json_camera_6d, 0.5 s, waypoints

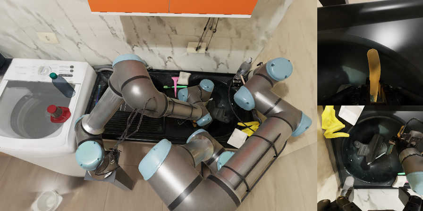R 397 -96 864, 2 7 100, -100 -6 2, 87. L 238 98 1155, -7 68 73, -97 -21 10, 19. Camera 1039, 1 -51 -86
{"right": {"position": [0.397, -0.096, 0.864], "rotation": [-0.059, 0.996, -0.070, -0.998, -0.057, 0.023], "gripper": 0.087}, "left": {"position": [0.238, 0.098, 1.155], "rotation": [-0.218, 0.706, -0.674, -0.973, -0.210, 0.095], "gripper": 0.019}}

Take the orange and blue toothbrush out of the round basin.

{"right": {"position": [0.397, -0.096, 0.864], "rotation": [-0.059, 0.996, -0.070, -0.998, -0.058, 0.023], "gripper": 0.087}, "left": {"position": [0.189, 0.062, 1.121], "rotation": [-0.147, 0.814, -0.561, -0.989, -0.141, 0.053], "gripper": 0.000}}
